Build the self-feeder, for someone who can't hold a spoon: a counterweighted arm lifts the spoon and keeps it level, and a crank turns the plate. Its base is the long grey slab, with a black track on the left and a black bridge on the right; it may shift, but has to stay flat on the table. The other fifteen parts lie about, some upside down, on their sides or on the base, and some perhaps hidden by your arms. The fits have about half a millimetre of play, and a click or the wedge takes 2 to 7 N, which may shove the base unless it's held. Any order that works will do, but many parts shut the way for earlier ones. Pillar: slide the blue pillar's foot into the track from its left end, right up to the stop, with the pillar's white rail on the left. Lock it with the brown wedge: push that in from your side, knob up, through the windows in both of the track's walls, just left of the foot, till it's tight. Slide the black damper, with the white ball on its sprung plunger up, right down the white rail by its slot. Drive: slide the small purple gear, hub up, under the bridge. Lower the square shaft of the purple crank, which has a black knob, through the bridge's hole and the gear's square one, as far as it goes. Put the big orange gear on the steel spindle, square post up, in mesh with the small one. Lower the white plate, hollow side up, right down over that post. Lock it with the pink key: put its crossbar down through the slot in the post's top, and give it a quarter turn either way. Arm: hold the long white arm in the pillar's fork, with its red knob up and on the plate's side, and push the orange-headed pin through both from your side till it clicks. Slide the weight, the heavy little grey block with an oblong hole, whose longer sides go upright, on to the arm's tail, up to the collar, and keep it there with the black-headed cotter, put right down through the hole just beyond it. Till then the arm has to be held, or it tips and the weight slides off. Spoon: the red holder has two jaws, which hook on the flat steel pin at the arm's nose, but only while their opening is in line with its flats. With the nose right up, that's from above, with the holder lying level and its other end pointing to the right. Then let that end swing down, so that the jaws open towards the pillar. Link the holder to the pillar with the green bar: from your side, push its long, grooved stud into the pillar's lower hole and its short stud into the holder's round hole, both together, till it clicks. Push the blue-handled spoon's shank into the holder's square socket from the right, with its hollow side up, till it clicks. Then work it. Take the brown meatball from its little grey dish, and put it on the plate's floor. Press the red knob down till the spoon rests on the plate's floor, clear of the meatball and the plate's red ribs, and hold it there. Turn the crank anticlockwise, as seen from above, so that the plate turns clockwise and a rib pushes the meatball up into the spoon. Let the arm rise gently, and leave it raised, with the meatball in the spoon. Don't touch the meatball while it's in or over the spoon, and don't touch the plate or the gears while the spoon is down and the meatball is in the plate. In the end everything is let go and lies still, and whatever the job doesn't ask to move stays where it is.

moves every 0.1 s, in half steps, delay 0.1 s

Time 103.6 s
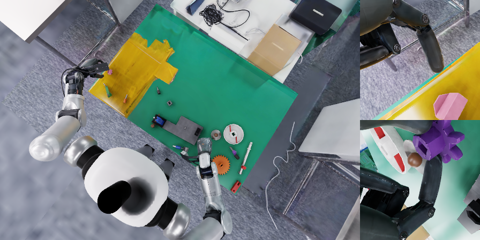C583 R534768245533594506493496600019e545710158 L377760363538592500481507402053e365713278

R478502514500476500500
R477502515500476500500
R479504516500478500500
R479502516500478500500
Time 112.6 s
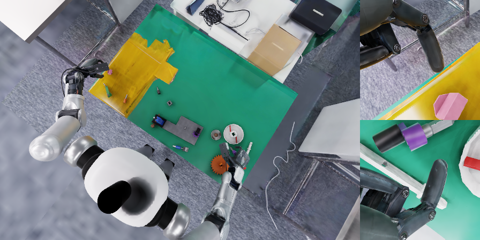C583 R583765239494596528585490551040e542712151 L377760363538592500481507402054e365713278

hold
R505510494
R513518487500498500500
R515520486
R516518488502500499500
R510510493
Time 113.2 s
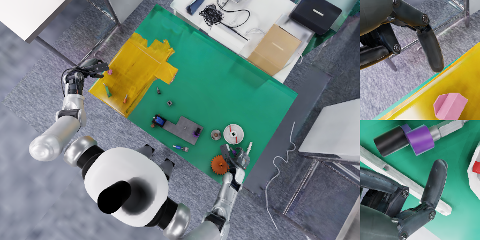C583 R585768236493596528585491552040e542712151 L377760363538592500481507402054e365713278

R508510494502500499489
R510512493502498499489
R510512493502498499495
R504506499502500499489
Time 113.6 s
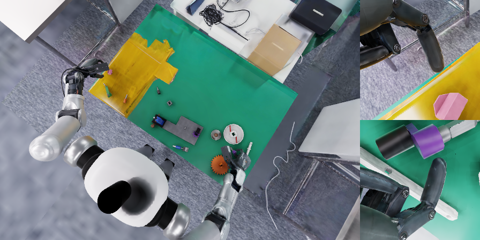C583 R587771234494595529585490552034e542712152 L377760363538592500481507402054e365713278

R500504503500500500489
R498502504500500500485
R500500503500500500490
R498500501500500500494
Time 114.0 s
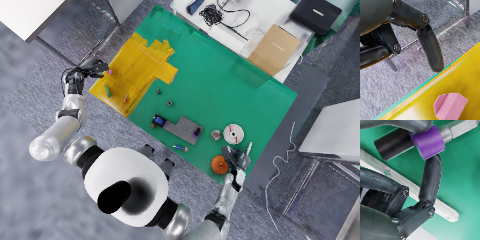C583 R587772234494595529585489552019e542712153 L377760363538592500481507402054e365713278

R500500500500500500494
R500500500500500500494
R500488500500498500504
R500476500
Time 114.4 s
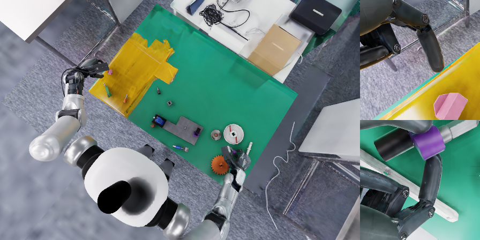C583 R587771235494595529585489552019e542712153 L377760363538592500481507402054e365713278

R502470499
R502470499
R502480499
R503480498
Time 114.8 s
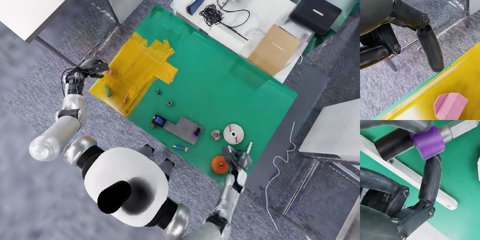C583 R587766235494595529584489553019e543711150 L377760363538592500481507402054e365713278

R502476496
R503480498
R502492499
hold
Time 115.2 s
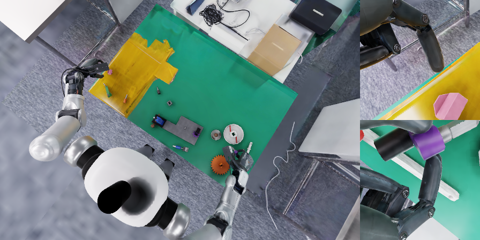C583 R587763235494595529584489553019e544710149 L377760363538592500481507402054e365713278

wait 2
R474494525499490498500e499502511
R407478589491464489500e498506544
R330448656486434473500e497508585
R288410683487418454500e495502615
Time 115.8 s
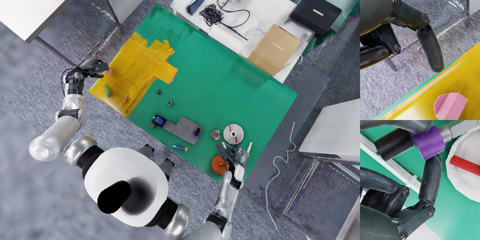C583 R575761245495597522573488567019e544710154 L377760363538592500481507402054e365713278

R293384664495420441500e494490620
R331382625502436440500e495482605
R393414574506462458500e496484571
R453458531504484482500e497492532
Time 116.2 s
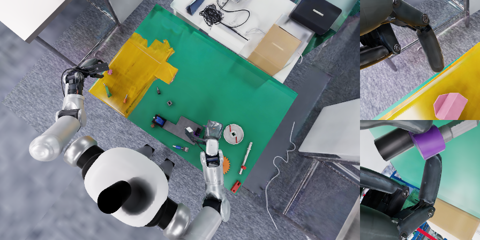C583 R539741273523595521525473593019e543709173 L377760363538592500481507402054e365713278

R490490507
hold
hold
hold
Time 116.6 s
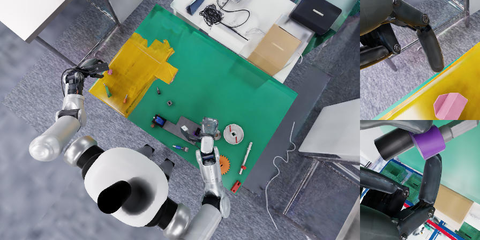C583 R535738275527594523520472594019e542708177 L377760363538592500481507402054e365713278

R492512493495498494500e497502502
R476544475481492475500e494504505
R460570455469484453500e488506507
R456572446466480443500e485508509
R464556450473482448500e486508508
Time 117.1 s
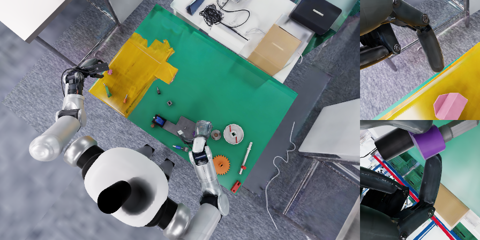C583 R531748269547587511508483598019e541709178 L377760363538592500481507402054e365713278

R476532465483486465500e489504506
R489510486493494485500e497502502
R496502498
hold
